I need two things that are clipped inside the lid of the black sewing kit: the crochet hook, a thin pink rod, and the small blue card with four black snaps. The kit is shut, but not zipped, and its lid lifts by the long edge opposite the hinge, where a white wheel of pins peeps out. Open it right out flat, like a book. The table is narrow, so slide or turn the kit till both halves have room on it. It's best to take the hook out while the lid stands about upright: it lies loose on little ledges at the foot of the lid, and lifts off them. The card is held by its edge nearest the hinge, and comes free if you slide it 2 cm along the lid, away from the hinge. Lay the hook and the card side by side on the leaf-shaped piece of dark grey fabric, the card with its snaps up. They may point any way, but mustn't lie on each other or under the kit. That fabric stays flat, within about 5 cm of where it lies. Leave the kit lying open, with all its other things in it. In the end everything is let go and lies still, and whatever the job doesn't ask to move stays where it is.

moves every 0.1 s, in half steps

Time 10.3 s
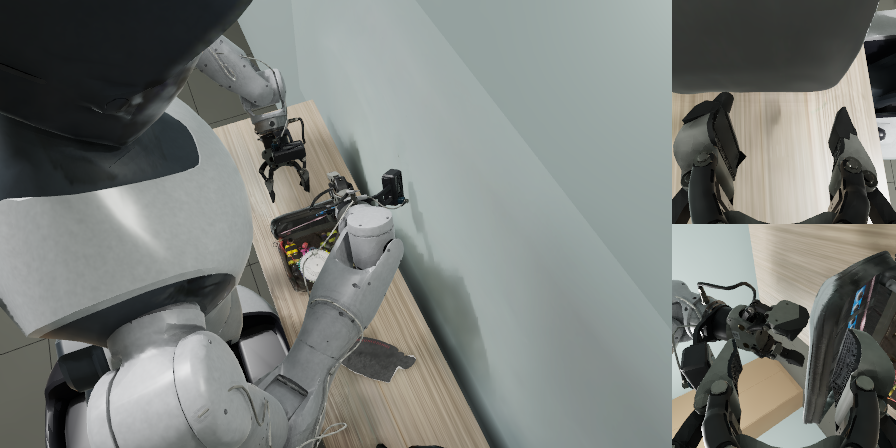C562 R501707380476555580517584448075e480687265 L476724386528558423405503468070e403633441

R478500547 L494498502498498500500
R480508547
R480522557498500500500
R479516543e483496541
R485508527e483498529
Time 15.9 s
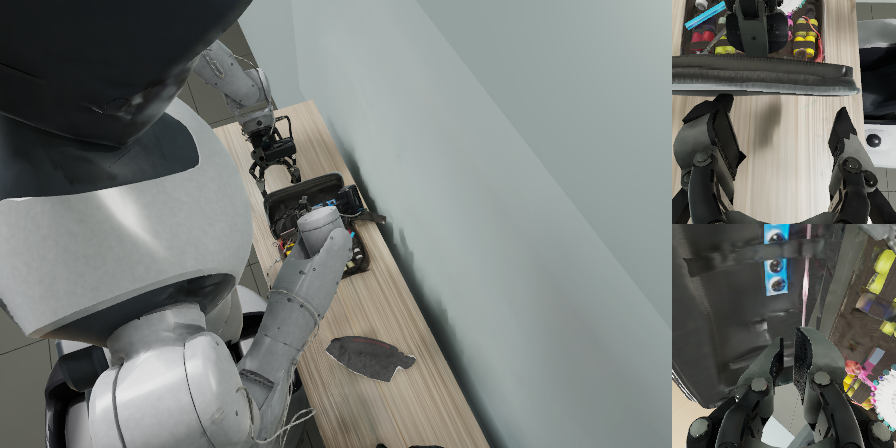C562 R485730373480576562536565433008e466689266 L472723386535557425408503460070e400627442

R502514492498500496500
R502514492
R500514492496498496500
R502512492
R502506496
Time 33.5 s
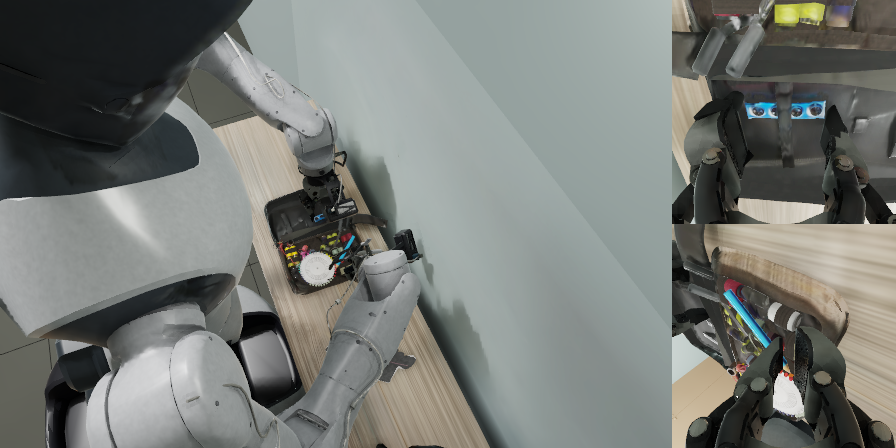C562 R513738350479580556531560426009e488684250 L496744386513597478407504464057e427647436

L498502500500500500494
L498502500500500500504
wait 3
L496500500
R500500498 L496498502
R500502496 L494498510
R502502496 L493498516
L493498522
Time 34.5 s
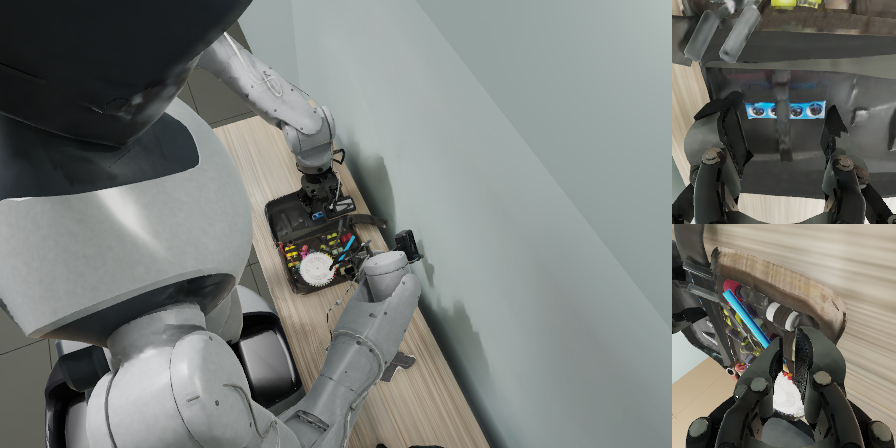C562 R513738350479580556531560426009e488684250 L494744388513597478407504464057e426646436

L491498524
L491496524
L493494522
L494480514
L498470510
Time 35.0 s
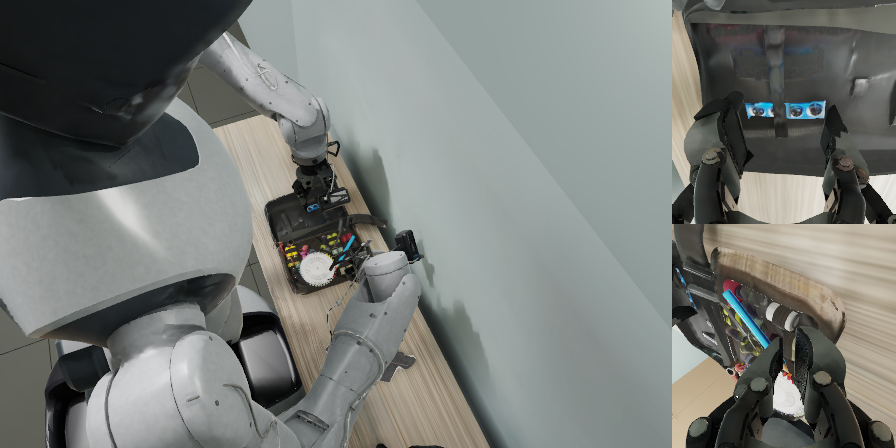C562 R513738350479580556531560426009e488684250 L491743393512597478407503464057e423643438

L504474506
L506478504
L504478500
L506478500
L506480502
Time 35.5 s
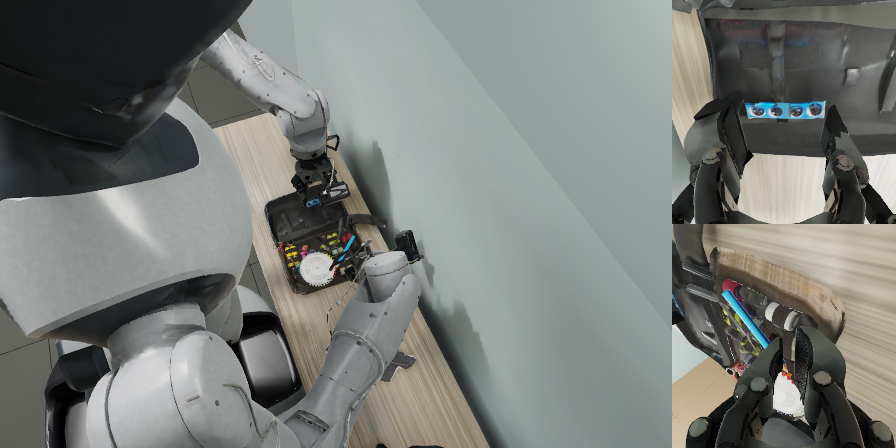C562 R513738350479580556531560426009e488684250 L491739393512597478407503464057e422641439

L504482502
L504482502
L504482500
L506482502
L506488502
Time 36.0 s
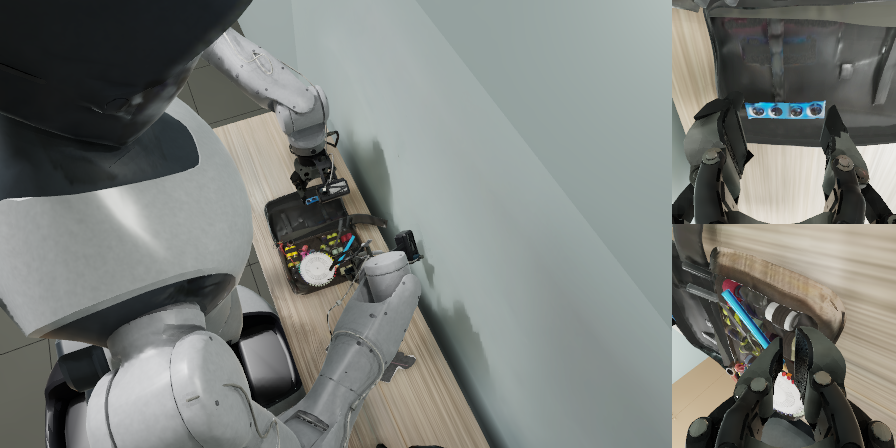C562 R513738350479580556531560426009e488684250 L491736393512597478407503464057e421640440

L506492502
L504494500
L504494500
L504496502
L506496502
L504496500
hold
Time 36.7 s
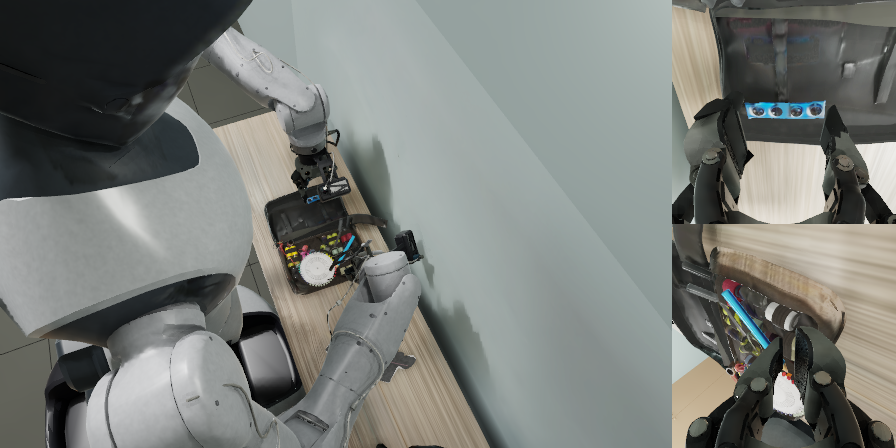C562 R513738350479580556531560426009e488684249 L492735393513597478407504464057e421640440

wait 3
R502474496 L509486478
R502446492 L519474455
R513440476 L526470435498504498500
R521448457 L526476431500508500500
R519472465 L517486455
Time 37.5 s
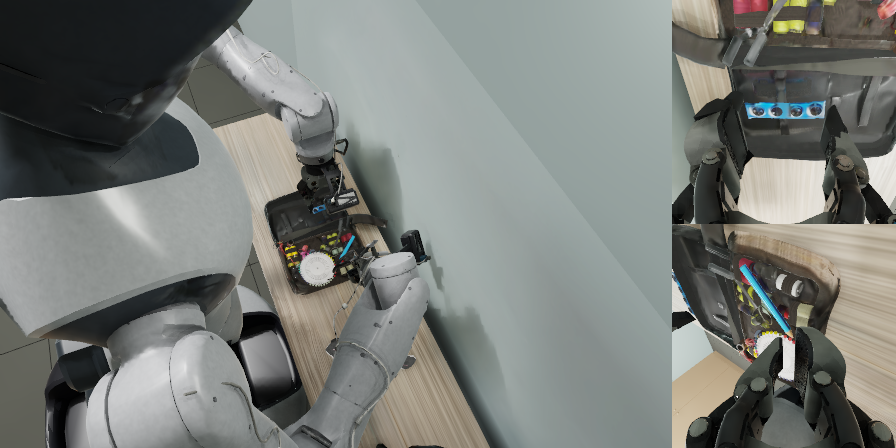C562 R515728344478580556530560426009e490682244 L496730382512597478406504465057e428643438

R517484459500502498500 L516494453500508498500
R518484443 L518500447502510500500
R526484433500504500500 L522498435500514500500e543536471
R526484433 L526500437502514500500e543538467
R524484431e506468438 L526502431502516500500
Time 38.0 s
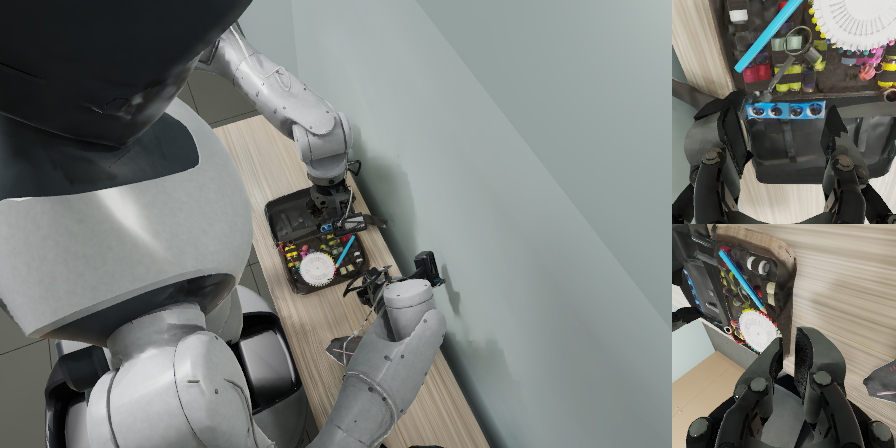C562 R520723330479579557529561426009e490678233 L501729368510597479403505476057e438649432

R524486433500504498500e508464438 L524504429500516500500
R528486429 L526504433502516500500
R526486429 L526504433502516502500
R526486431 L526502431502516502500
R524486431498504500500 L526502433502516500500
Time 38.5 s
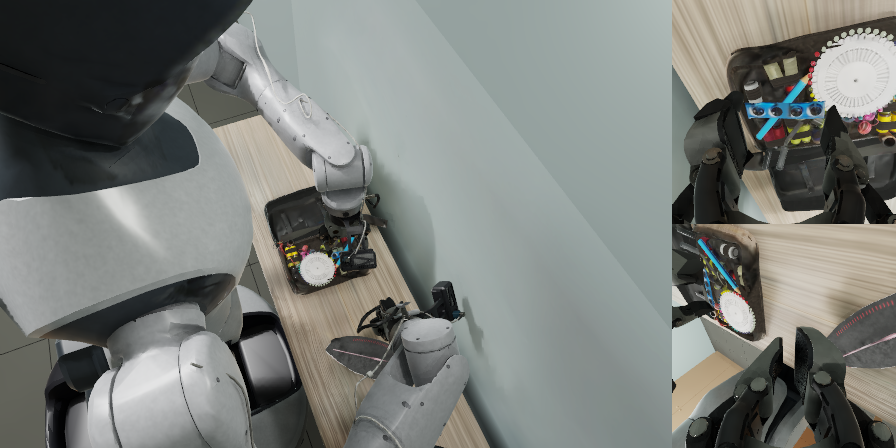C562 R526719313480579557528561425009e490669219 L508729351506598479401504490057e452654421

R524484431 L524502431502518500500
R524484431e498452448 L524502433502516500500
R524484431500502498500e500446448 L526502433502516500500
R526486427 L526504433504516500500
R524488429498504498500 L524504433504516500500
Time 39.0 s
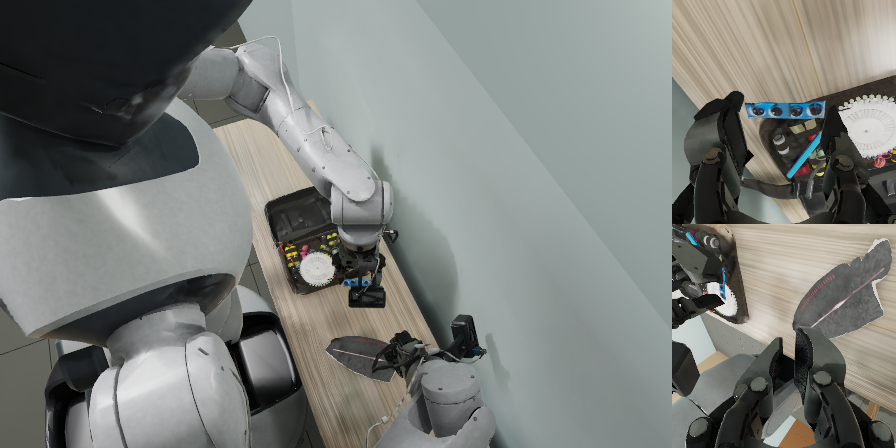C562 R532715296481579558527561426009e488658208 L514729333503598480400504505057e464655407

R524488431 L524504433502516502500e554480440
R524488429 L526506435502516502500e554474438
R524486429498504500500 L528504441504516500500
R524488429e499440468 L522510441504514500500
R524488429e501438470 L522516441502512500500
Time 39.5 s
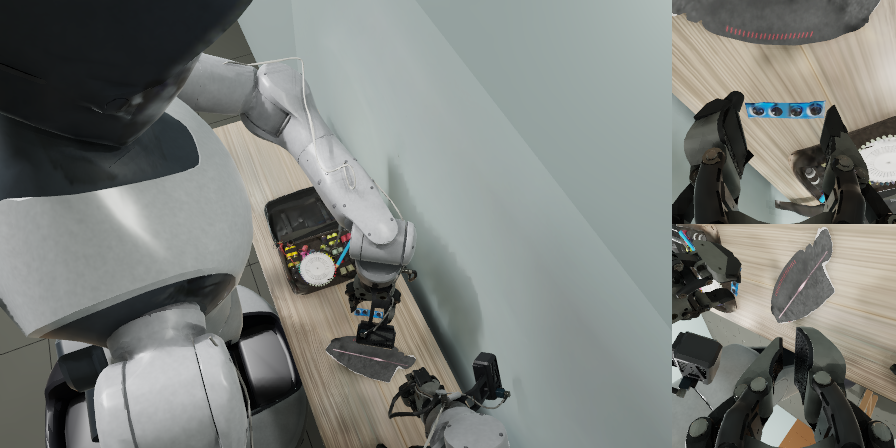C562 R537711280483579559525562425009e486647200 L520731317500598482402503518057e475652391

R524490431 L520518449502510500500
R515494456 L513512470502506500500e521482459
R509496466498504500500 L509512476502504500500e517480467
R509494468 L513512482504506498500
R511496468e504468492 L509512478502506500500
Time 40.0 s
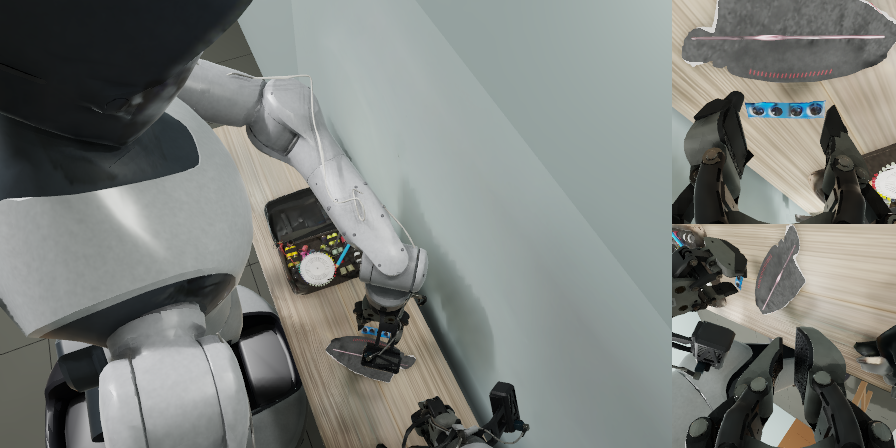C562 R541708269484579559524561425009e486639196 L523734309499598483403503524057e479649380

R507496474e506468492 L507510482
R507498476 L506510486502502500500
R505498482 L502510488e509484480
R504498486 L502508488e511482484
R504498490 L508504496502504498500
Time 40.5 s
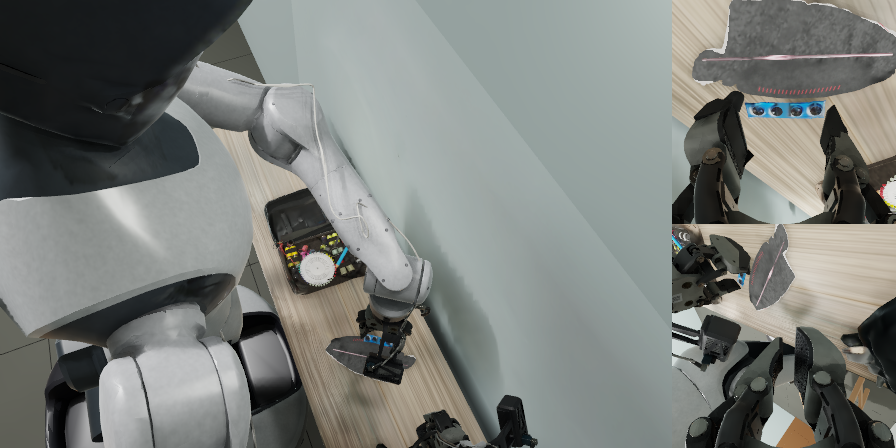C562 R542707265484580558524561424009e486636195 L524736306499599483403503526057e480647375

R504498490e504484498 L504504494
R504498490e504482498 L504506492
R504500488 L504506492
R502500494 L500504496e506490490
L498504498e506490494
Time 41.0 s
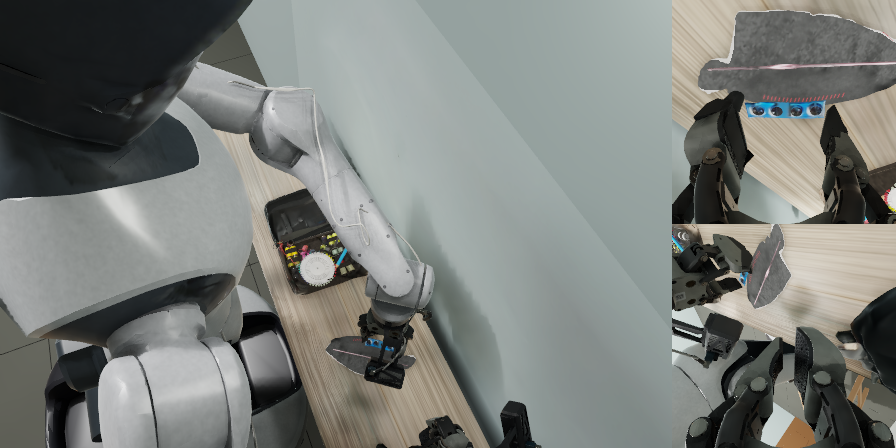C562 R543707262484580558524561424009e486633195 L525736304499599483404503527056e481646372

hold
hold
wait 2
L496514500
L494524500
L494524502
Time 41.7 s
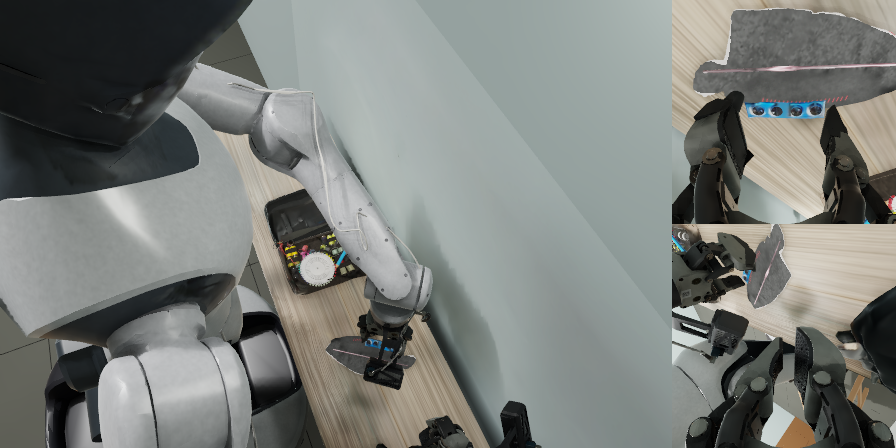C562 R543707262484580558524561424009e486633195 L525739304499599483404504527056e480647371

L496518500
L496516500
L494516500
L496514500
L498514500
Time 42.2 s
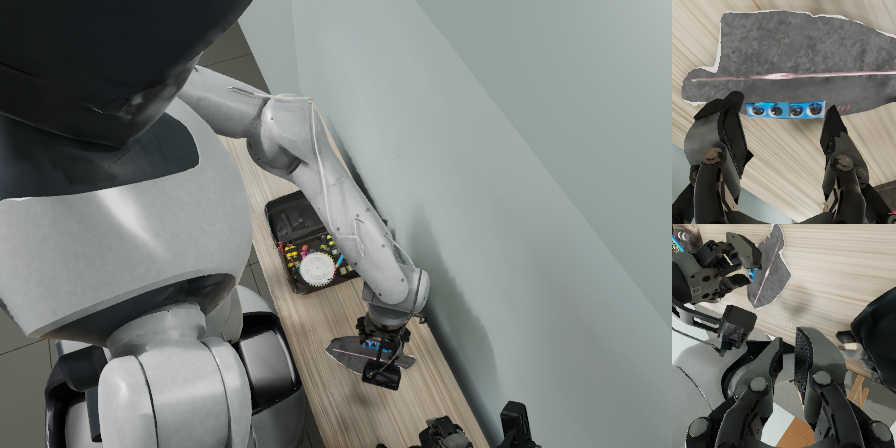C562 R543707262484580559524561424009e486633195 L524743304499599483404504527056e480648370

L498514500e502496490
L498514500e502494490
L502506502
hold
hold
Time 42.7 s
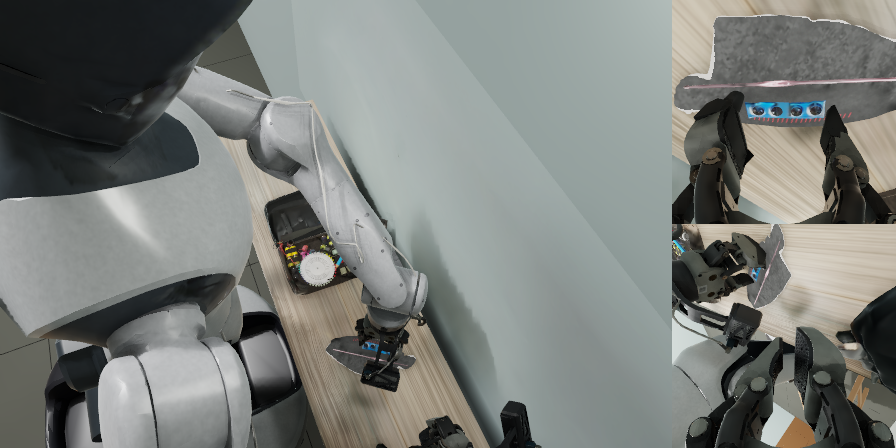C562 R543707262484580558524561424009e486633195 L524745304499599483404503527056e480648368

hold
L500500502500498500514
L500498500500498500514
L500492502500500500512
L500486500500500500505
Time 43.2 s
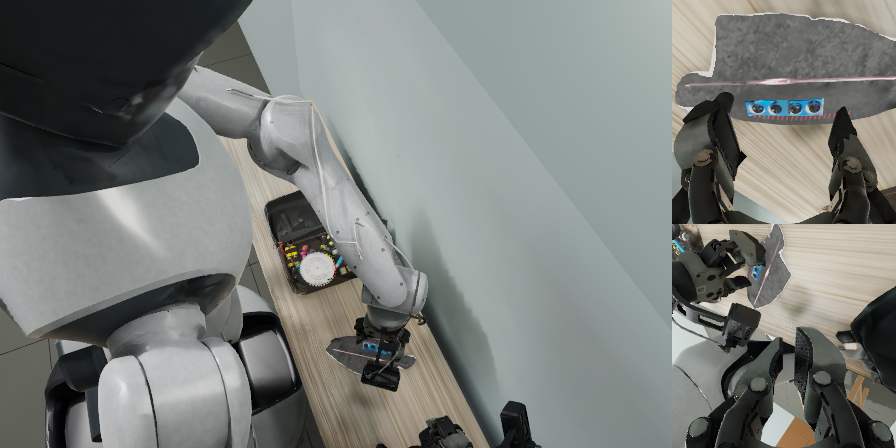C562 R543707262484580558524561424009e486633195 L524744304499599483404503526070e480647369

L498464504
L496442506
L498426510
L498420510
L498418512
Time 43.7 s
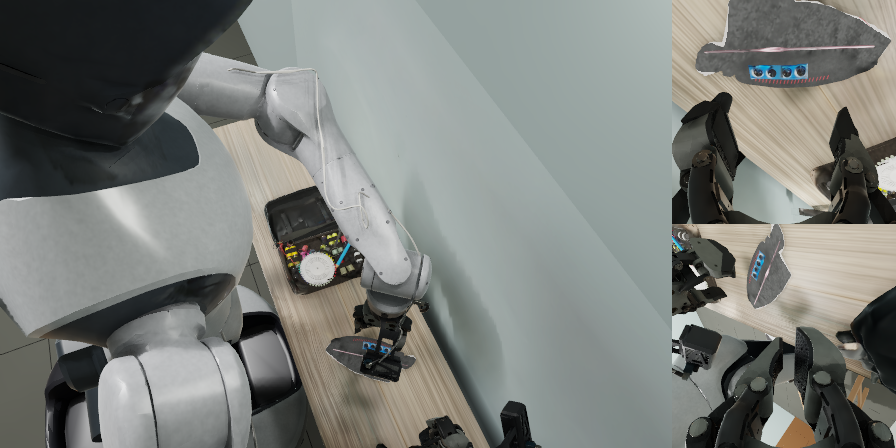C562 R543707262484580558524561424009e486633195 L522728306498599484404503526072e483641378

L498416512
L500450508
L502482502
hold
hold
hold
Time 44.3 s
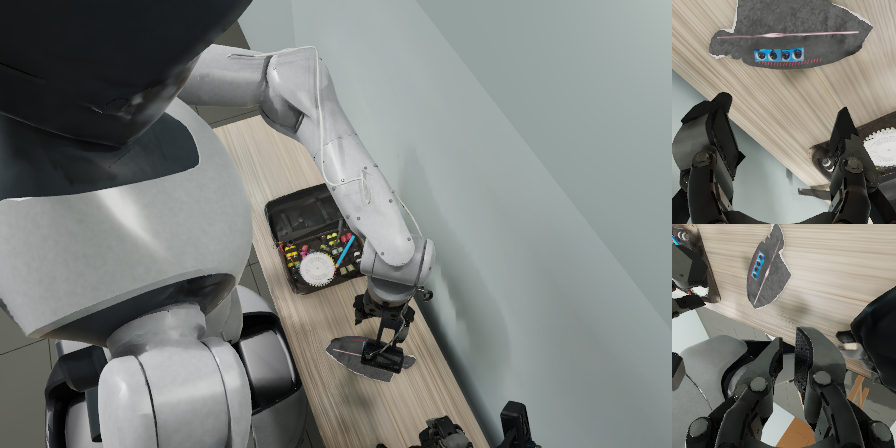C562 R543707262484580558524561424009e486633195 L522720307499599483404503526072e484637382

R500500500500502500526
R500500500500502500526
R498500500500500502517
hold
hold
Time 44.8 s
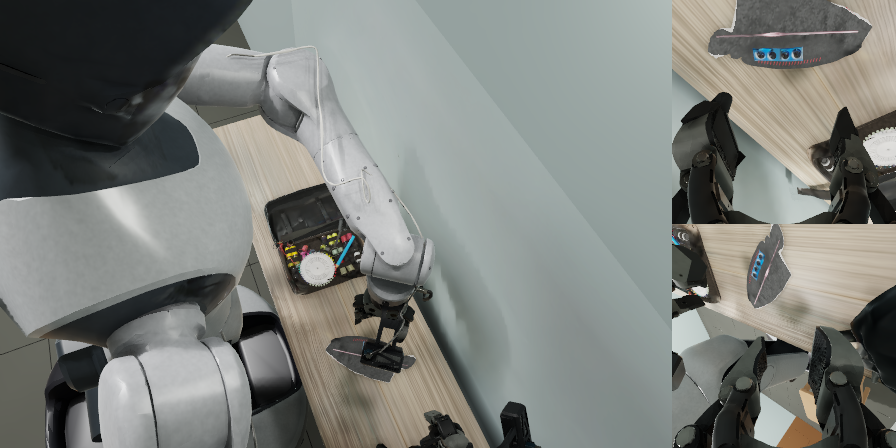C562 R543707262484579558523561424035e486633195 L522720308499599484404503526072e484637383

hold
hold
R502500500500500500525
R502500500500500500525
R500500500500500500516
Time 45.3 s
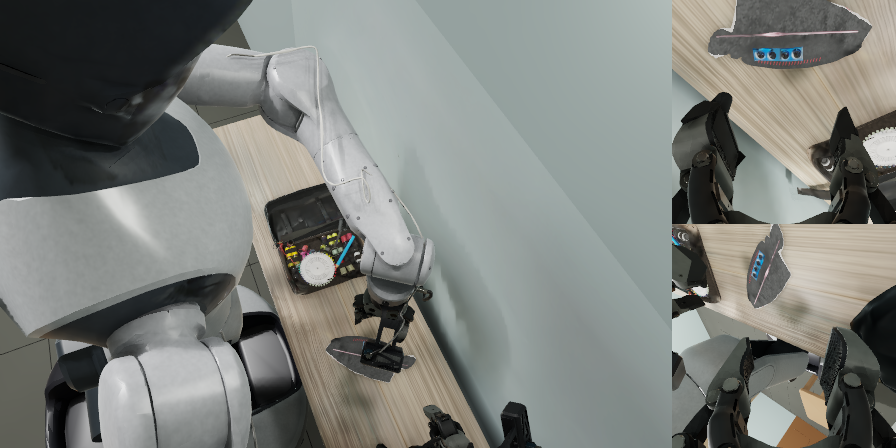C562 R543707262484580558523561424056e486633195 L522720308499599484404503526072e484637383

hold
hold
hold
hold
hold
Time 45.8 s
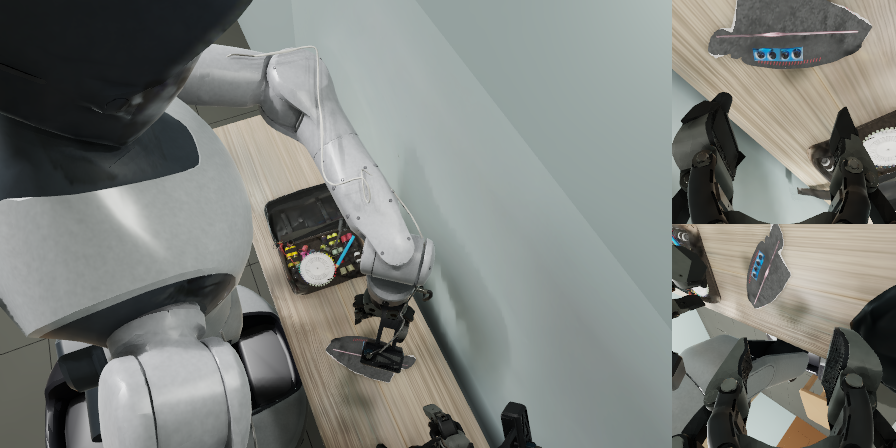C562 R543707262484580558523561424059e486633195 L522720308499599484404503526072e484637383

hold
hold
hold
hold
hold
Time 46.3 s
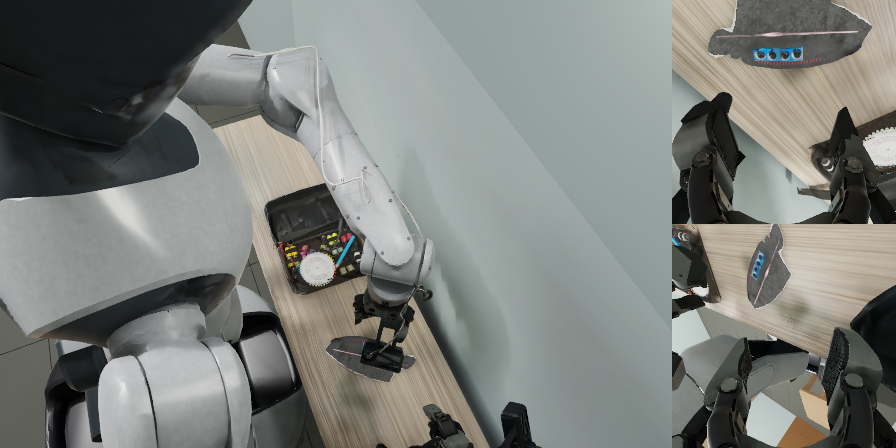C562 R543707262484579558523561424059e486633195 L522720308499599484404503526072e484637383

hold
hold
hold
hold
hold
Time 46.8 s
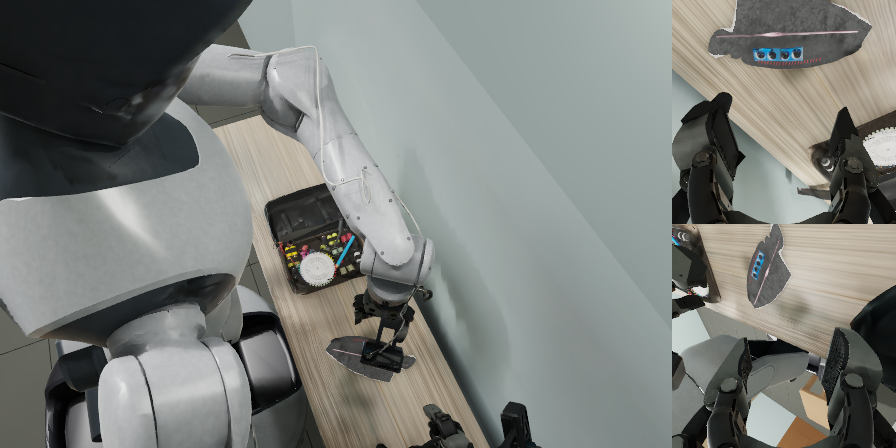C562 R543707262484579558523561424059e486633195 L522720308499599484404503526072e484637383

done
